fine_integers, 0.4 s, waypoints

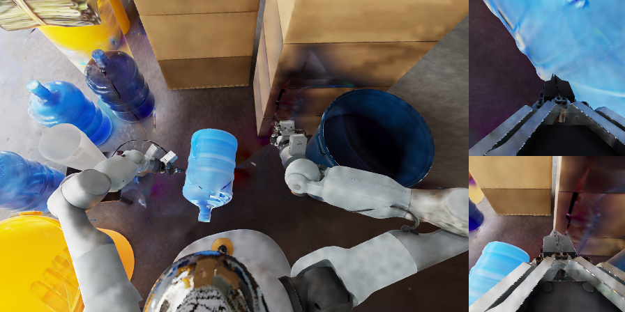R 517 -301 573, 86 -8 -51, -10 -99 -1, 0. L 525 127 206, 1 -54 -84, -79 -52 33, 0. Camera 141 -37 1352, 33 -9 -94, -22 -98 2
51663,-30129,57325,26863,-1468,15374,0,52464,12690,20614,23528,-11392,3389,0

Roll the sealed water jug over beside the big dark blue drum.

51088,-32288,60297,26516,-1650,15637,0,52141,11712,20671,23514,-11366,3369,0
